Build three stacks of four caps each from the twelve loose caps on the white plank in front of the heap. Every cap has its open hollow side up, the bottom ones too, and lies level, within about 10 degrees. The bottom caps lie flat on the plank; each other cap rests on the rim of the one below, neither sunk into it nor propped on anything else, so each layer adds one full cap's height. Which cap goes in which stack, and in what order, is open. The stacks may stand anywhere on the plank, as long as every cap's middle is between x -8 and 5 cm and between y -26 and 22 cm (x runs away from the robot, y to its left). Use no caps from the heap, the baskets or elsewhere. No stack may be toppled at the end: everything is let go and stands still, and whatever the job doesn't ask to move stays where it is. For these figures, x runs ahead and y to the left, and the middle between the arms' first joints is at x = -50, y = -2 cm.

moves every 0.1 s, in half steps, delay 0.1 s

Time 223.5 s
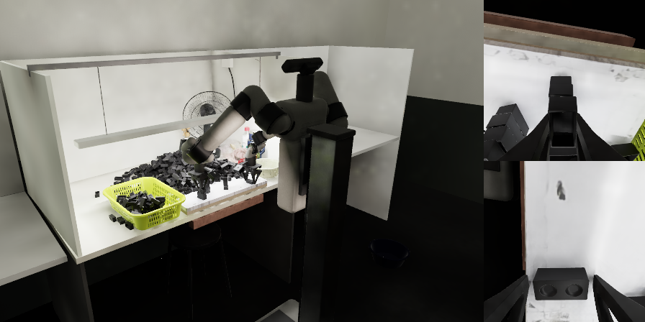C520 R513690682500600501427499568057e580586659 L453680636499600500435499424021e464603556

hold
R498500499499500502495 L500504500
R498500499499500502495 L500506503
R500500500498500499490 L503508503
R503502500498500499490 L503502503
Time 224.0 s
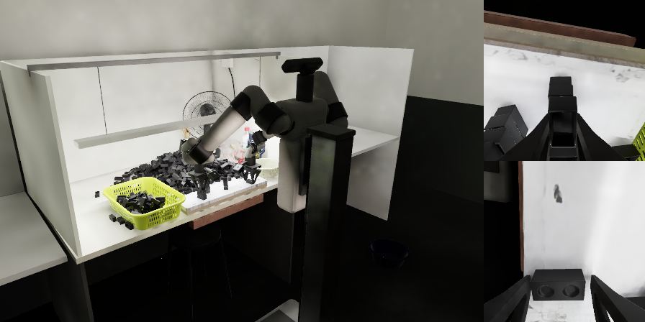C520 R512689682499600501426499568051e580586659 L453681636499600499435499424021e464604557

R503502500498502499490
R504502501501502498490
R506502499500502497490
R504502498498500499490
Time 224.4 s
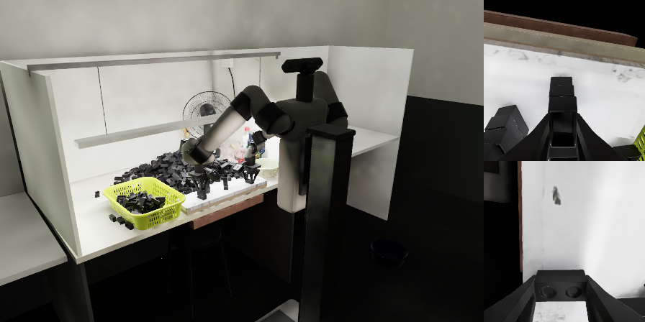C520 R511689682499600501426499568041e579586659 L453681636499600500435499424021e464604557

R504502498498500499495
R507502501500502497495
R507502501500502497495
R507502501500502497505
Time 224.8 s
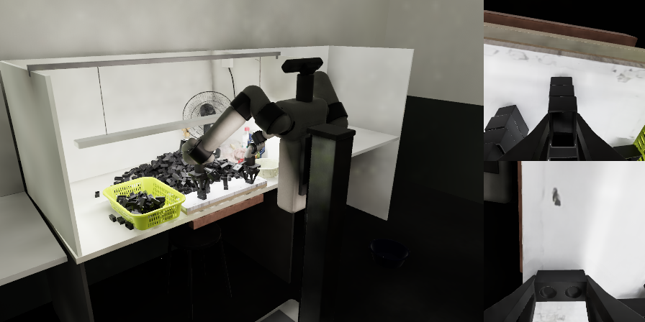C520 R511689682499600501426499568041e579586659 L453681636499600500435499424021e464604557

R506502499
R506502499
R506502499
R506502499
R506502499
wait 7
L500500500500498500517
L500500500500498500517
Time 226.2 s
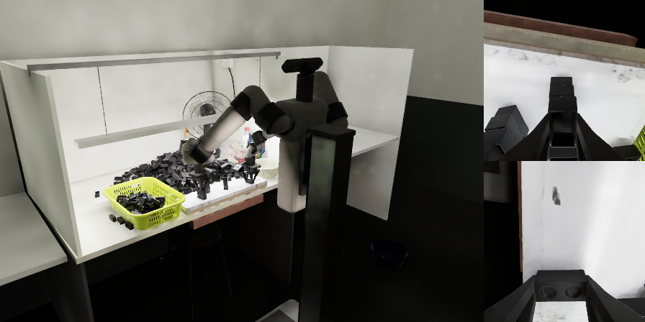C520 R511689682499600501426499568041e579586659 L453681636499600500435499424024e464604557

L500502497500498500511
hold
hold
L499496502
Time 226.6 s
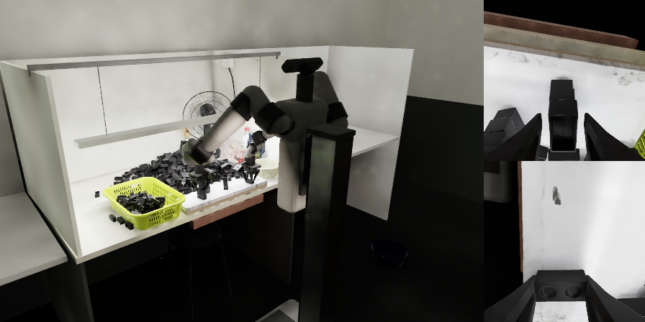C520 R511689682500600501427499568041e579586659 L454682636500600499436499423037e464604557

R503496503 L496494499
R506494505 L492492494
R506468502 L492466494
R502444501 L494442495
R503436497488506508500 L490440499505496491500
